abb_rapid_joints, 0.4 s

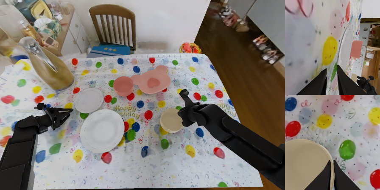R joints -7 36 45 -105 -36 -15 54, 443 -152 55, 38 29 -88, 49 -87 -8, 4. L joints -2 -24 20 61 87 -13 -67, 466 384 16, 63 -62 -47, 32 -34 88, 17. Torso joints 40. Base. Camera 219 23 605, 51 0 -86, 1 -100 0
T_ROB_R: MoveAbsJ [-6.7,36.0,44.6,-105.1,-36.2,-14.9,54.1], vmax, fine, tool0;
T_ROB_R: g_MoveTo 4.5;
T_ROB_L: MoveAbsJ [-2.5,-23.5,20.3,61.0,86.8,-12.8,-66.8], vmax, fine, tool0;
T_ROB_L: g_MoveTo 17.4;
Set_torso [40.0];
Set_base [0.0,0.0,0.0];

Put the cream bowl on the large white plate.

T_ROB_R: MoveAbsJ [-6.7,36.5,43.9,-108.7,-36.3,-16.2,56.5], vmax, fine, tool0;
T_ROB_R: g_MoveTo 0.0;
T_ROB_L: MoveAbsJ [-2.7,-23.4,20.0,60.9,86.8,-12.5,-67.3], vmax, fine, tool0;
T_ROB_L: g_MoveTo 18.6;
